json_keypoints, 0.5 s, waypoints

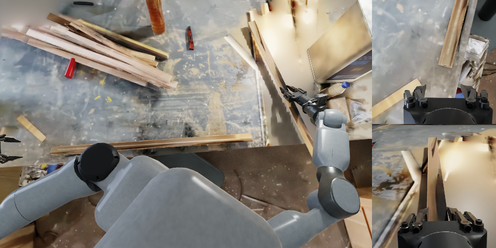R 774 -181 61, 51 63 -58, 77 -64 -1, 40. L -216 674 161, 17 -13 -98, -60 -80 0, 72. Camera 111 12 972, 21 14 -97, 56 -83 0
{"right": {"points": [713.0, -256.7, 131.6, 751.1, -162.0, 61.8, 797.4, -200.0, 61.1]}, "left": {"points": [-236.4, 689.3, 278.1, -243.8, 637.3, 160.9, -189.1, 710.8, 160.6]}}

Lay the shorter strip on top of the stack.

{"right": {"points": [619.3, -187.6, 212.4, 642.0, -91.7, 143.2, 660.9, -98.3, 143.1]}, "left": {"points": [-236.5, 689.3, 278.1, -244.2, 637.1, 160.8, -189.0, 711.0, 160.6]}}
